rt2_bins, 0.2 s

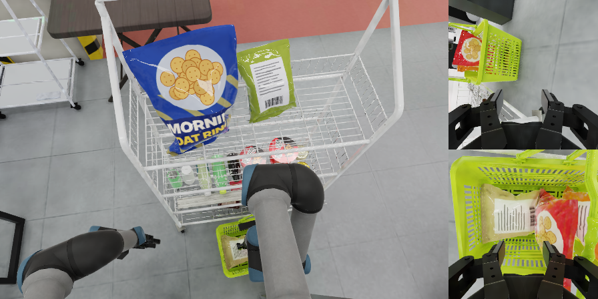R 292 -147 278, -1 0 -100, 9 -100 0, 50. L 374 301 200, -20 -82 -53, -15 56 -81, 50. Camera 152 1 1651, 42 -7 -91, -15 -99 1

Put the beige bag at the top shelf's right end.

0 129 134 122 128 127 127 105 128 128 128 128 128 128 105
